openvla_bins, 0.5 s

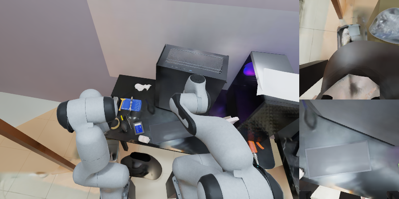R 216 61 985, -1 56 83, 100 -4 4, 78. L -337 231 1216, 0 62 79, 5 -78 62, 33. Camera 1159, -1 -56 -83

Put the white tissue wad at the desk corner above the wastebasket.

128 128 128 128 128 128 255 128 129 131 128 128 128 86
